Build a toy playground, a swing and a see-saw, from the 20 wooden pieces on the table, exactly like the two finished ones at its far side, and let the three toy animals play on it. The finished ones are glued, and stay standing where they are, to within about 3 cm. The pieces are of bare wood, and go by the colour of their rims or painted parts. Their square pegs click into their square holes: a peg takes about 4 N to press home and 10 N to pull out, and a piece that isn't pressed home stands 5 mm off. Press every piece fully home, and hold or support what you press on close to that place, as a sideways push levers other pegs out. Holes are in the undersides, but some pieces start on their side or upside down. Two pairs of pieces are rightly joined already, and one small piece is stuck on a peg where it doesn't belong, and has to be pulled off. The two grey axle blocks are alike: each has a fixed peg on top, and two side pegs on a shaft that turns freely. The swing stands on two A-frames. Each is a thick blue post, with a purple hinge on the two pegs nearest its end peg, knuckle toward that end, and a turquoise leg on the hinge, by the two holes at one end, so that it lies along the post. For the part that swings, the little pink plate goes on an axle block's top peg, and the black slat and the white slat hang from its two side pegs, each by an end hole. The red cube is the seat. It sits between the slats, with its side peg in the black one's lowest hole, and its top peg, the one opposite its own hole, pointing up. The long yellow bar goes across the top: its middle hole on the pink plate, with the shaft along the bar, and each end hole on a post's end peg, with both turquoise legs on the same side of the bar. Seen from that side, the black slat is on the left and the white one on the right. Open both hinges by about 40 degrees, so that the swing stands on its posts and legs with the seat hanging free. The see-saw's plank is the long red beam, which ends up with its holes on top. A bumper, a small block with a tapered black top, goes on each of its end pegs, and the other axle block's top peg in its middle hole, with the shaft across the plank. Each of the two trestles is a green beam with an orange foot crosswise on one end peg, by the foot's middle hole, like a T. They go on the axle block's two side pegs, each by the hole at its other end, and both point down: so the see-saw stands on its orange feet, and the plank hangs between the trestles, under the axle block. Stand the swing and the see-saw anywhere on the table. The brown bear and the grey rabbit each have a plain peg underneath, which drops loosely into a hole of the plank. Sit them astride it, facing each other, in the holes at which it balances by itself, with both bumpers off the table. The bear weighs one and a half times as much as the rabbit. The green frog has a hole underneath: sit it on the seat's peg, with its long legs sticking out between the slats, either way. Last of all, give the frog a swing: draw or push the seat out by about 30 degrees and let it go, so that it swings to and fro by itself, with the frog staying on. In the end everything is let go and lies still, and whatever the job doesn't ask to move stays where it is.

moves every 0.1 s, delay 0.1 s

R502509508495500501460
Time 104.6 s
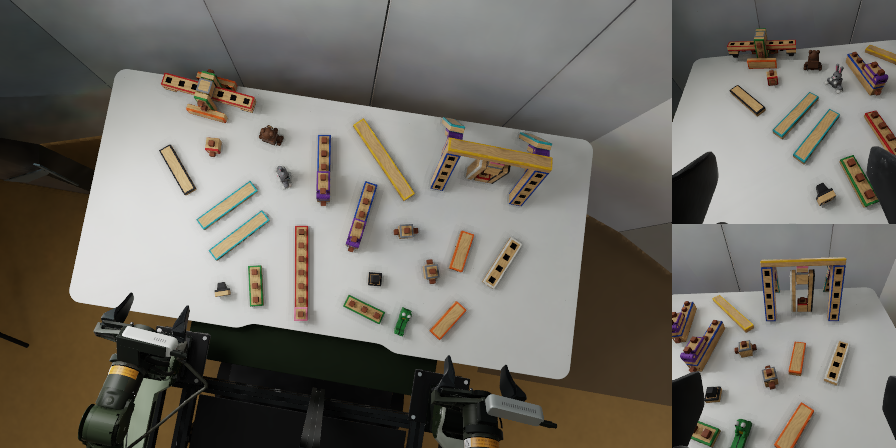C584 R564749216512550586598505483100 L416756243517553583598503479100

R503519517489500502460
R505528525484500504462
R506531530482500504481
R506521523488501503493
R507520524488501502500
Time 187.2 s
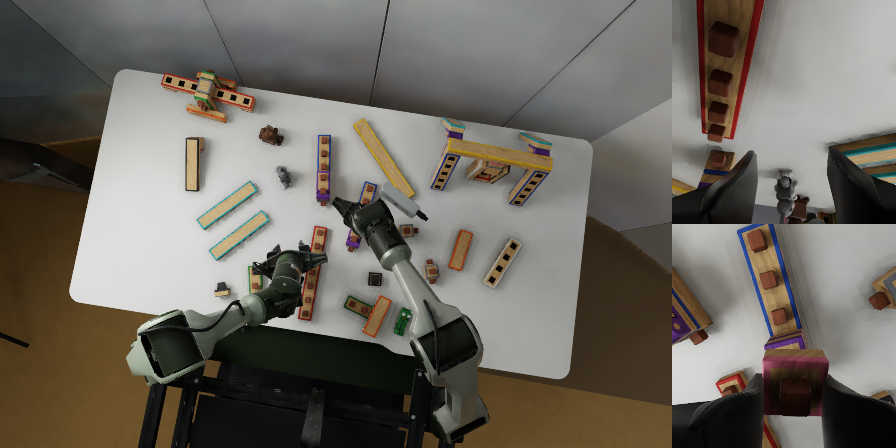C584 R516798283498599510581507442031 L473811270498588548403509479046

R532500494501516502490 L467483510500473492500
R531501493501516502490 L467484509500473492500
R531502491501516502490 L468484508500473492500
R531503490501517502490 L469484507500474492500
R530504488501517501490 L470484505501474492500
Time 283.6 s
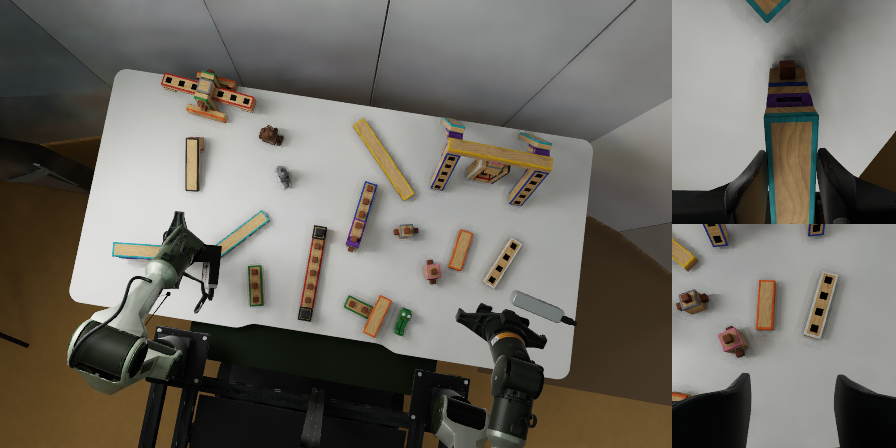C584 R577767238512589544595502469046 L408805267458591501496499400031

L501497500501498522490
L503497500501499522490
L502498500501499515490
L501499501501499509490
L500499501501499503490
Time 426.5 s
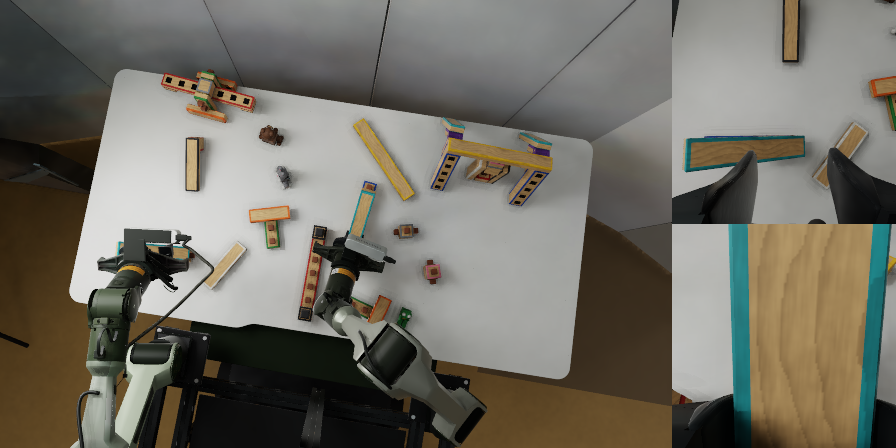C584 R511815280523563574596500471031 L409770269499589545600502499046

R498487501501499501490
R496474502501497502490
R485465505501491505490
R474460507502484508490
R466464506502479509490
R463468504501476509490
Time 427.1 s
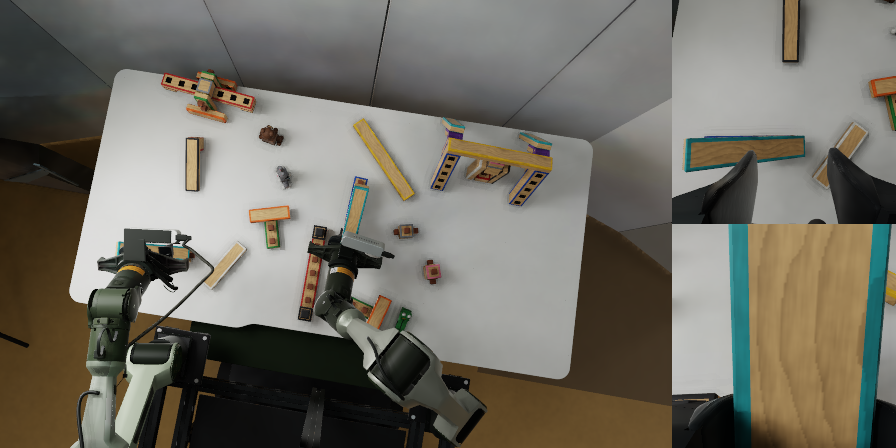C584 R505806281509564576599505484031 L409770269499589545600502499046

R464472499500474507490
R465473496500474506490
R468474491500474505490
R470474488499474504490
R474475485499474502490
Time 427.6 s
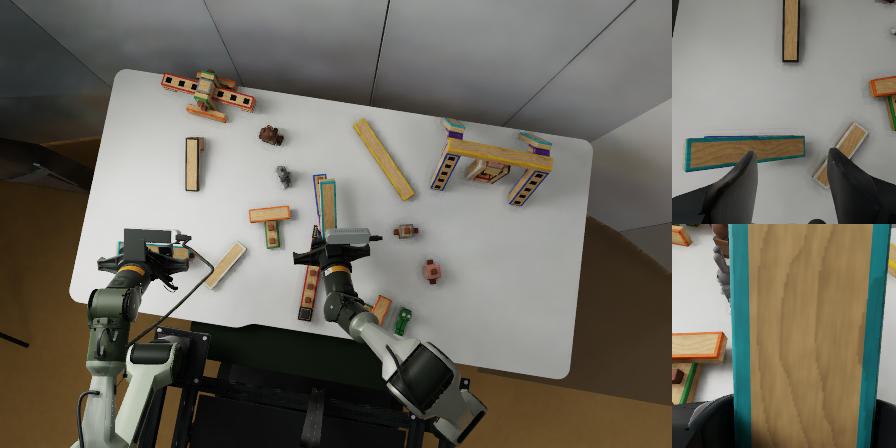C584 R492799279479566572598512518031 L409770269499589545600502499046

R477476482499474500490
R482476480499475498490
R485477478499475497490
R491477477500475495490
R495478476500475494490
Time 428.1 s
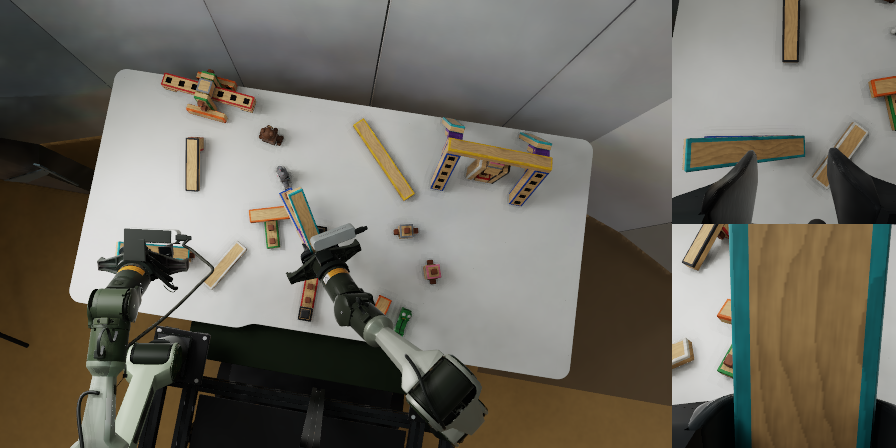C584 R484793272458569558586510551031 L409770269499589545600502499046

R501479476500477492490
R506480477501478490490
R513481479502479488490
R518482480503480486490
R525484484503482483490
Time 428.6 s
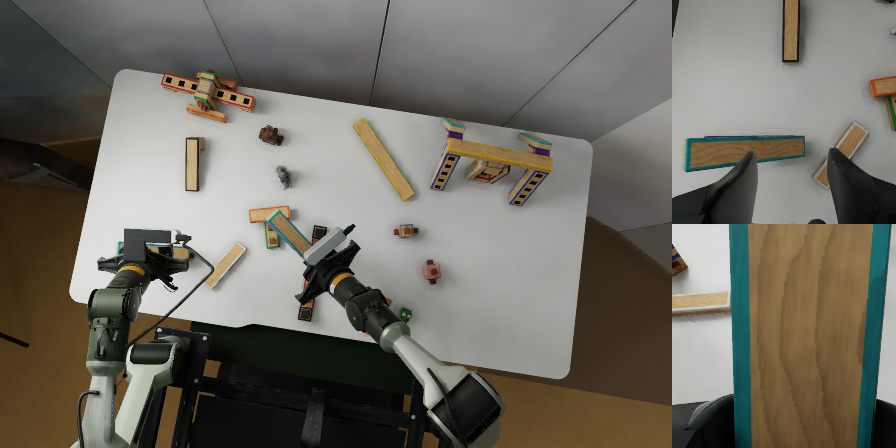C584 R486788264452575545569501573031 L409770269499589545600502499046

R530485486503484482490
R536486491504486480490
R539485495505488480490
R543485499505490479490
R546485501505492478490
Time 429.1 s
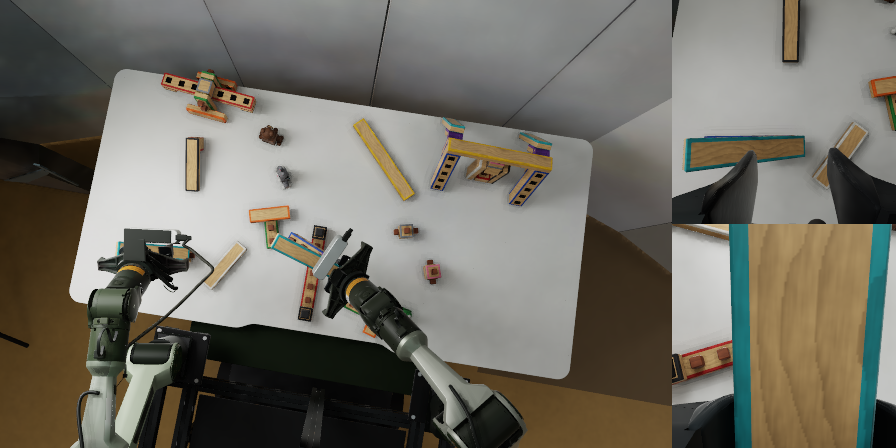C584 R499786258465586537547483586031 L409770269499589545600502499046

R533486502504496485490
R534488503504498486490
R537488503504499484490
R532488503504499487490
R537490502503500485490
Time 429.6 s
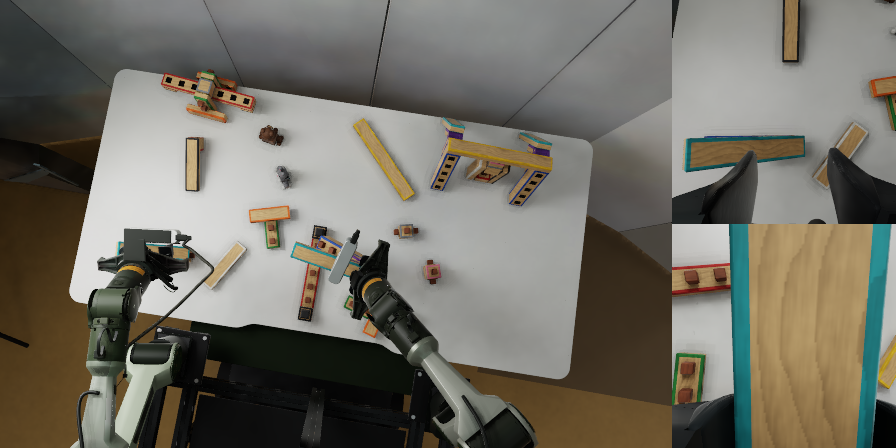C584 R514784259484591537533470589031 L409770269499589545600502499046

R541490502503500483490
R537491501503501485490
R541492499502501484490
R544494498502501482490
R539494497501502484490
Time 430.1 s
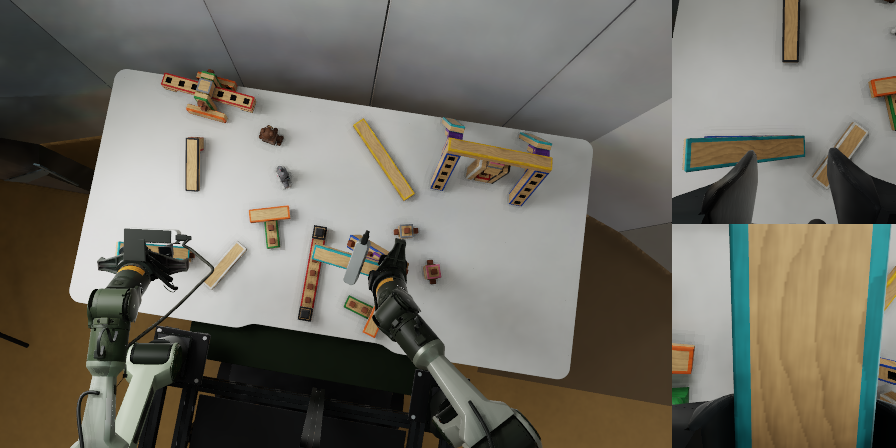C584 R527783259502592539523461589031 L409770269499589545600502499046

R542495496501502482490
R545494495501503481490
R540494495501503484490
R543494493500503482490
R546494492499503480490
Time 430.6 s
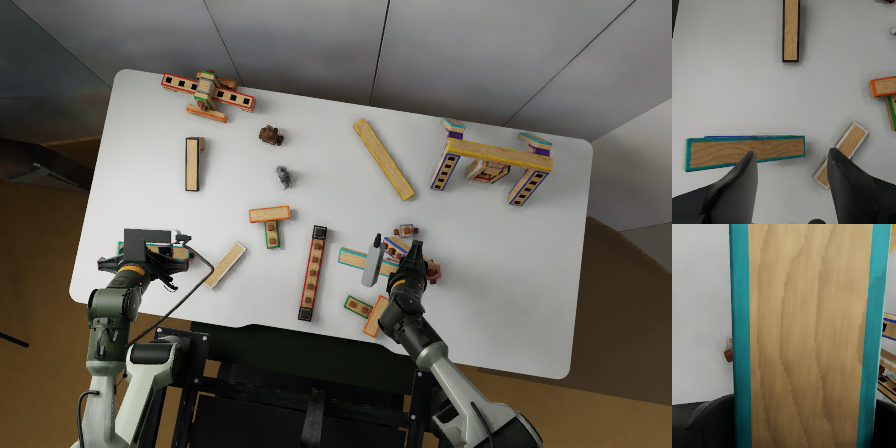C584 R541783258523589539513457590031 L409770269499589545600502499046

R540494493499503483490
R542493491499503481490
R545494490498503479490
R537494491499503483490
R539494490498503481490
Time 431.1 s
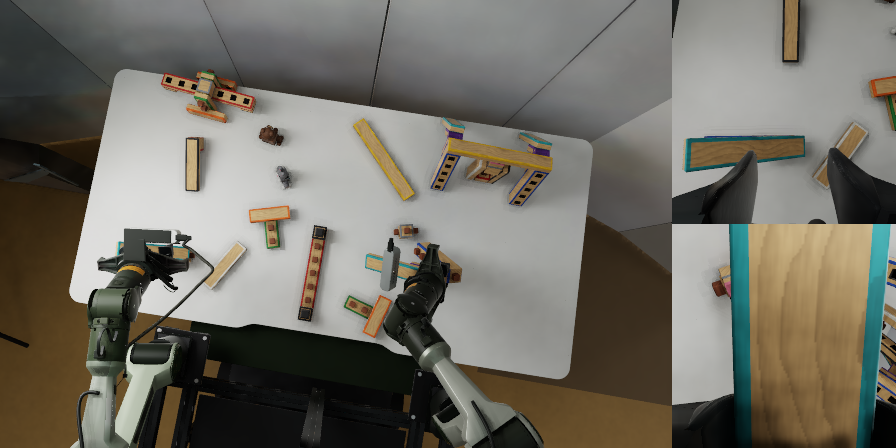C584 R557782256545581536502458591031 L409770269499589545600502499046

R541494489497502478490
R547494486495502475490
R550493484494502473490
R549493479495504477490
R547493475495506481490
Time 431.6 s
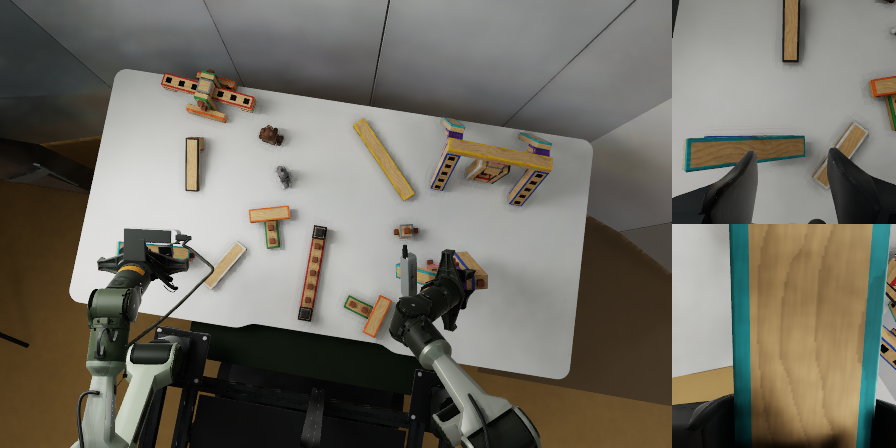C584 R570782252563570532491465593031 L409770269499589545600502499046

R545494472496508485490
R541496468495509488490
R538498464494509490490
R536500462493509491490
R528497471495507492490
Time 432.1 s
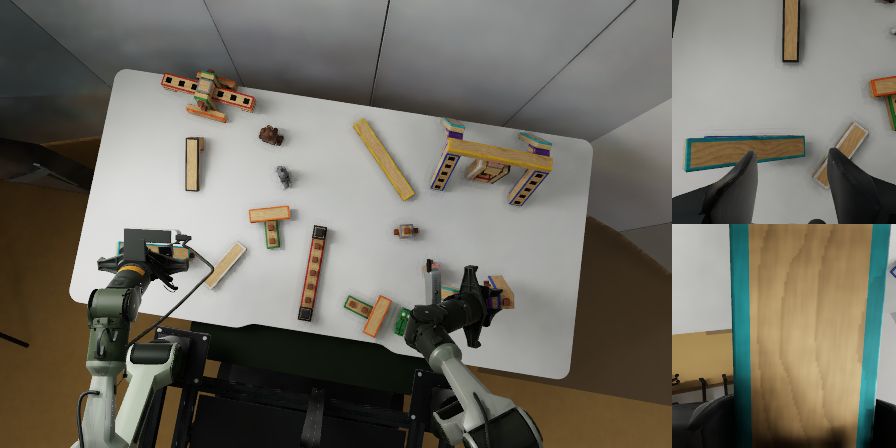C584 R584784241575564520494476597031 L409770269499589545600502499046

R525499471493506491490
R523501470491505491490
R523502469490505490490
R521501473491505491490
R517503479493504491490
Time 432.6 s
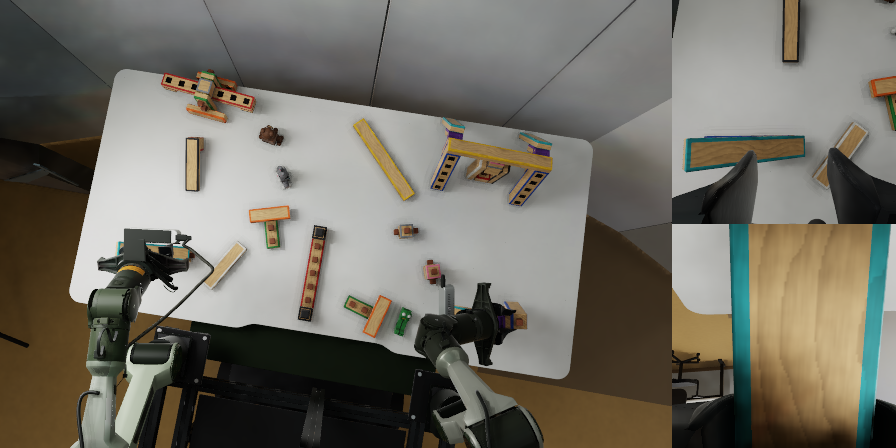C584 R591787230579561508498488599031 L409770269499589545600502499046

R513504484494503492490
R511504487495502493490
R509504489496501494490
R508503490497501495490
R508502491498501495490
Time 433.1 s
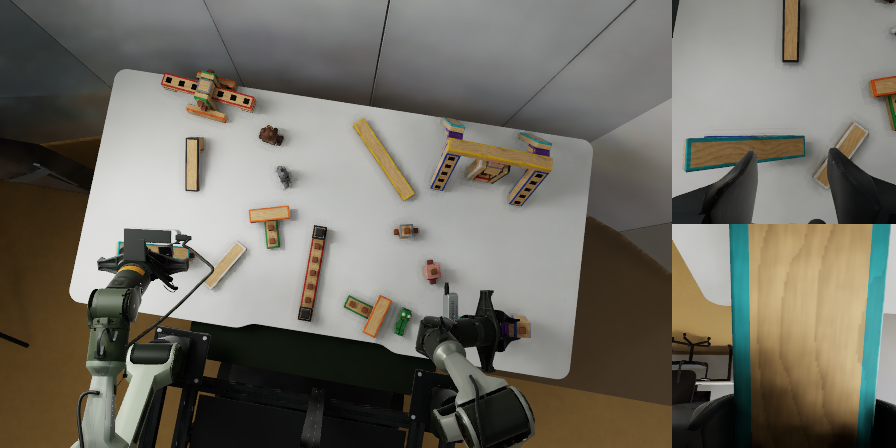C584 R594791226582557502500496600031 L409770269499589545600502499046

R508502491498501495490
R508502491497501495490
R508500492498501495490
R507497494499501496490
R506496495499501496490
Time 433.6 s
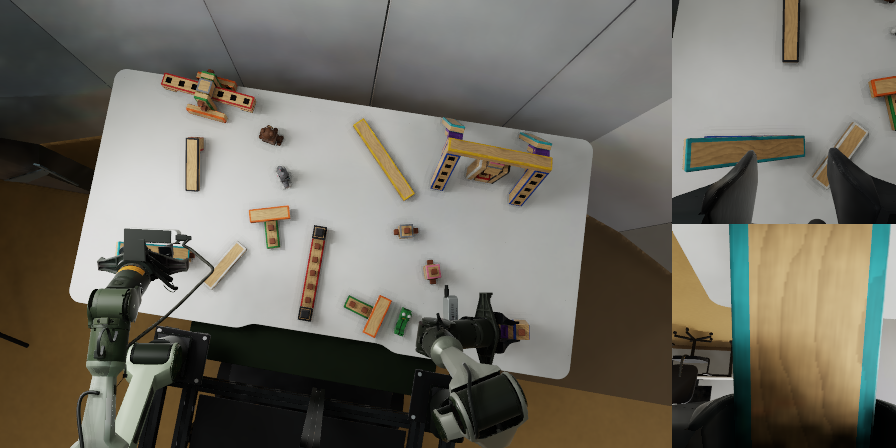C584 R595794224583556500500499600031 L409770269499589545600502499046

R506496495499501497490
R506496495499501497490
R506496494499501497490
R504496496500501497490
R503496497
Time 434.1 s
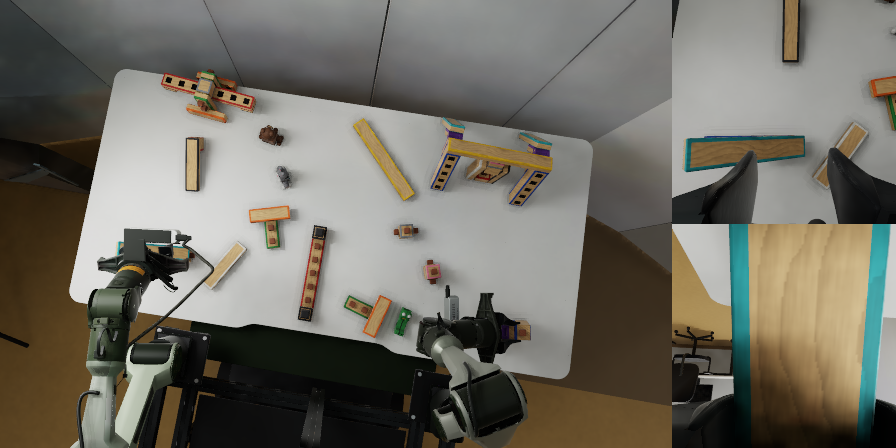C584 R595794224583555500501499600031 L409770269499589545600502499046

R503496498
R502496499
R502497500
R501498500
hold
